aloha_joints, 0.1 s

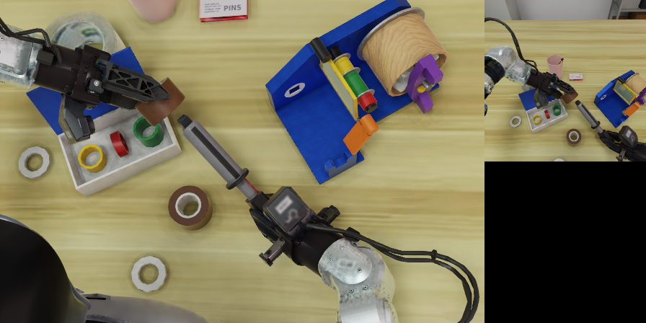R joints 21 -32 8 -22 12 15 40, 202 -98 57, 55 68 -48, -75 66 6, 20. L joints -77 37 -69 52 80 -74 40, 307 24 147, -8 -83 -56, -18 -54 82, 52. Camera 1 -204 877, 30 15 -94, 6 -99 -14
[-1.341, 0.653, -1.206, 0.915, 1.402, -1.292, 0.694, 0.61, 0.362, -0.565, 0.142, -0.378, 0.215, 0.264, 0.695, 0.24]

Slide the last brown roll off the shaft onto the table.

[-1.320, 0.750, -1.171, 0.758, 1.364, -1.279, 0.613, 0.55, 0.362, -0.565, 0.142, -0.378, 0.215, 0.264, 0.695, 0.00]
